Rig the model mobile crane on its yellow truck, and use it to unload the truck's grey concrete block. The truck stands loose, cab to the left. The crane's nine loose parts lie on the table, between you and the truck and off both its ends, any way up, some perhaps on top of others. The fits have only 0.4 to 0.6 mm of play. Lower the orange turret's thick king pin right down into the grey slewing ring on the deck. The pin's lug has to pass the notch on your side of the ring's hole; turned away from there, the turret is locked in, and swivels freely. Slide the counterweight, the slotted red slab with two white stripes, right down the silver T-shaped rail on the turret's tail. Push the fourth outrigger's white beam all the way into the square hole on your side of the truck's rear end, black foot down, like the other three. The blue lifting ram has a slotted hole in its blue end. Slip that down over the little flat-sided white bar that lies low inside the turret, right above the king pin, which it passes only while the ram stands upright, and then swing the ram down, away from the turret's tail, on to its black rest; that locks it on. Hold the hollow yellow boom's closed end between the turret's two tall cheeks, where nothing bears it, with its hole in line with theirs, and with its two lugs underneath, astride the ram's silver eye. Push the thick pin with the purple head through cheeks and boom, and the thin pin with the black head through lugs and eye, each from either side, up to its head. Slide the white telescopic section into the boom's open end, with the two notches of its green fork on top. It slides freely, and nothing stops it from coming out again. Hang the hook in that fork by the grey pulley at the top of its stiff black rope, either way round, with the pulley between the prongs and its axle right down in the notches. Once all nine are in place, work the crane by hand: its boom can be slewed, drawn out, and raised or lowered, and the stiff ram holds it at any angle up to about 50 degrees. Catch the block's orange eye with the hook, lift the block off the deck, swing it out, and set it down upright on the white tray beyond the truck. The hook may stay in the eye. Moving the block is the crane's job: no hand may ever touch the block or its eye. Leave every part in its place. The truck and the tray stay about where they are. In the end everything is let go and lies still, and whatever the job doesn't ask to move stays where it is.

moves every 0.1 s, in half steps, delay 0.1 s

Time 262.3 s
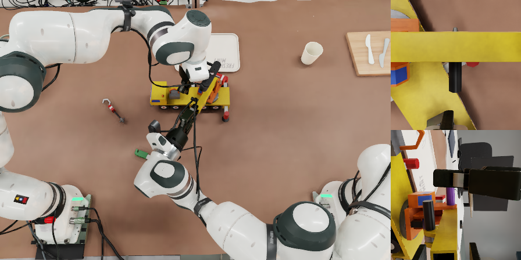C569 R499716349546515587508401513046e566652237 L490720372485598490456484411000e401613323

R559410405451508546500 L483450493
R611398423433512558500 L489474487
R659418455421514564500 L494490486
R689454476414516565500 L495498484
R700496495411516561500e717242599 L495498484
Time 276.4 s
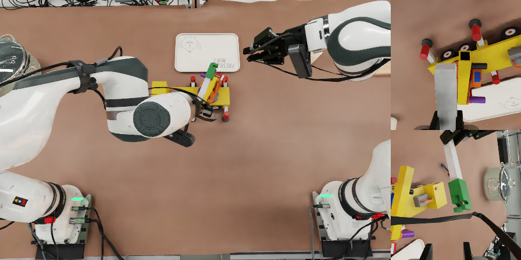C569 R540666373415552509449415507034e679606297 L503684341524582552409500542019e388586262

R333572350570432582500e551892785
R349550357553444571500e514832722
R380526376538458561500e494764662
R417504409522472548500e487694602
R458482455512486533500
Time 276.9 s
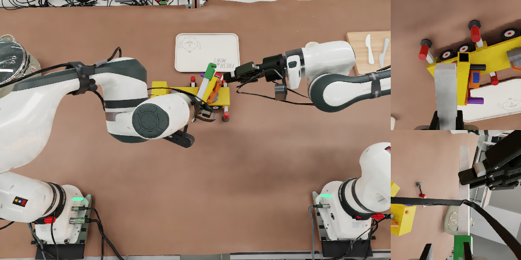C569 R520680353404526492477407473034e689642328 L503685341524582552409501541019e387586261

R495464509509498518500
R518460539511506508500
R523470546512506502500
R522474543513506500500
R518482534512504499500
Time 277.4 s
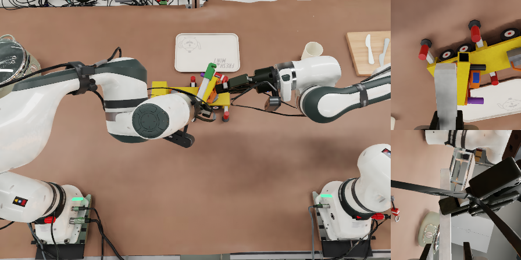C569 R518676352402517491486405472034e688655334 L503685341524582552409501541019e387586261

R510494519508502498500
R503502506
R498506499
R495508497
R495506497
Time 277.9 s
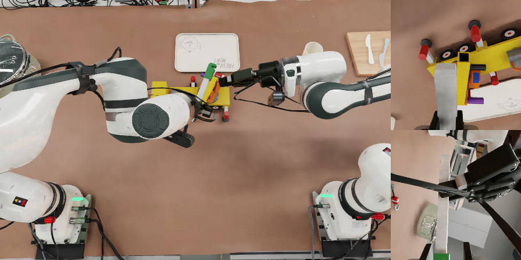C569 R520675354402517492486406469034e690655332 L503685341524582552409501541019e387586261

R496506500
R496506500
R496504500
R496502500
R496502500
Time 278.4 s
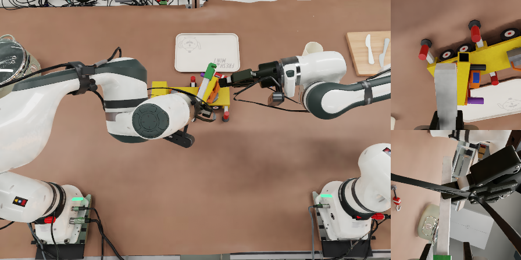C569 R520676354402519492485406468034e690654332 L503685341524582552409501541019e387586261

hold
hold
hold
hold
hold
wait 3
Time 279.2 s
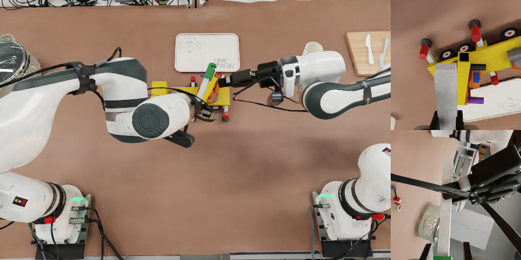C569 R519676354402519492484406468034e689654332 L503685341524582552409501541019e387586261

hold
hold
R493504496
R486508493497500501500
R466518487495500502500
R449526485493500501500
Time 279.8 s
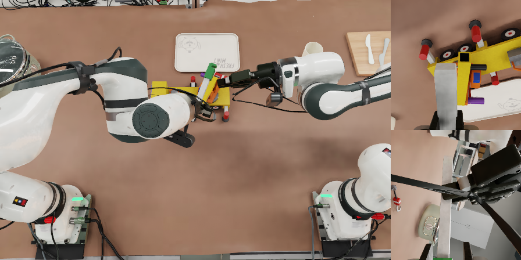C569 R518677353402518492485406470034e686654334 L503685341524582552409501541019e387586262

R441526487
R438522492
R444516500
R452512504
R467510507
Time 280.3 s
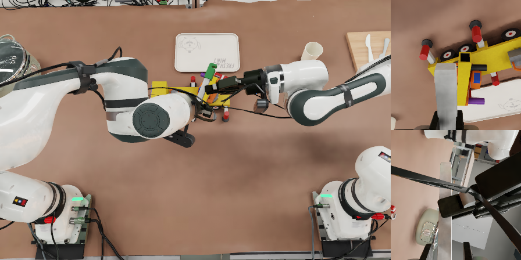C569 R507680350402516491487405472034e677654341 L503685341524582551409501541019e388586262

R478508507
R492508507
R499506506e487484502
R503506506e493486501
R503506506
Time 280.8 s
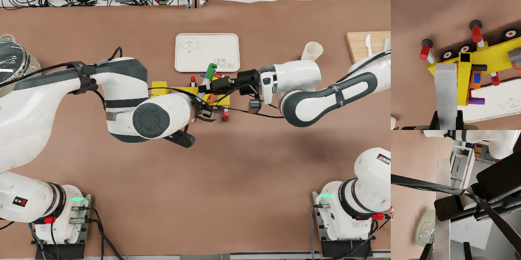C569 R504680350402516492486405473034e672653343 L504685341524582551409501541019e388586262

R501508507
R499506506
R499502502501500498466
R500502500501500498466
R500502500500500500468
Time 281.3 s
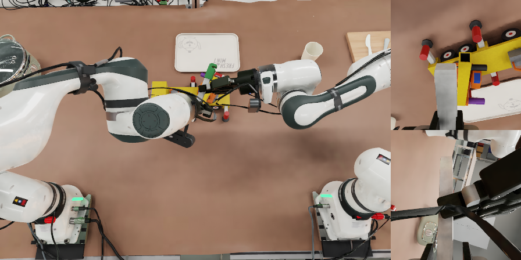C569 R504681351402518492485405473015e672652343 L504685341524582551409501541019e388586262

R501502498500500500485
R501502498500500500485
R501502498500500500485
hold
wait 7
L499500502500500500516
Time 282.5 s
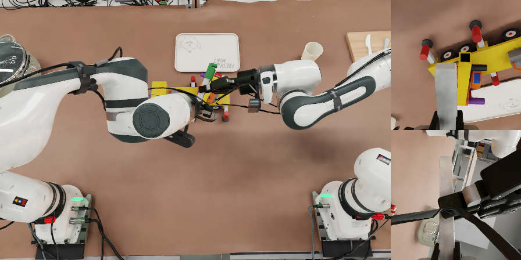C569 R504681351402518492485405473015e672651343 L504685341524582551409501541019e388586262

L499500502500500500516
L499500502500500500516
L499500502500500500508
R500494500
R500492500
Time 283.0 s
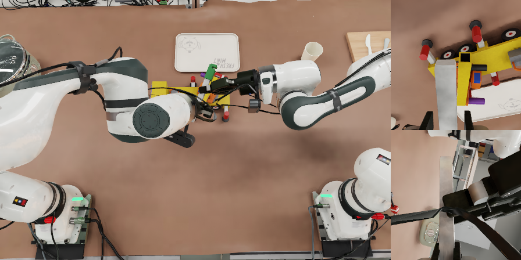C569 R504682351402518492484405473015e672651343 L503685341524582551409501541035e388586262

R500492500
R500492500
R500492500
R500494500
R500496500
L497490494
L495482488
L486454470
L477430454
